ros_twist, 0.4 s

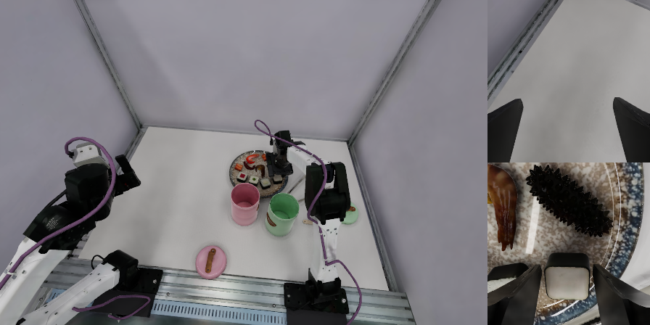R 462 -185 40, 37 9 -92, 24 -97 0, 52. L 225 337 297, 85 41 -32, 45 -89 7, 89. Camera -113 -68 834, 62 4 -78, 9 -100 2

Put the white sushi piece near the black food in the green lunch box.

right_twist: {linear: {x: -0.001, y: 0.000, z: 0.001}, angular: {x: 0.01, y: 0.00, z: 0.00}}
right_gripper: {position: 0.053}
left_twist: {linear: {x: 0.000, y: 0.000, z: 0.000}, angular: {x: 0.00, y: 0.00, z: 0.00}}
left_gripper: {position: 0.089}
